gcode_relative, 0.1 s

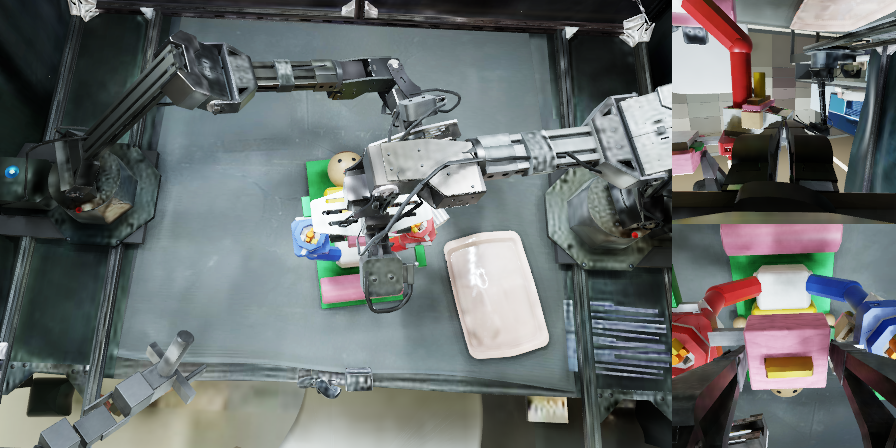R -100 -18 216, -4 1 -100, -16 99 2, 53. L -27 -124 163, -94 -34 -9, 34 -94 -1, 0. Camera -292 25 909, 28 0 -96, 5 -100 1

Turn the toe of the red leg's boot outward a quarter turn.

T1 G91 G1 X0.0 Y0.0 Z0.0 A0.0 B0.0 C0.0 S13.0
T2 G91 G1 X1.5 Y4.5 Z0.1
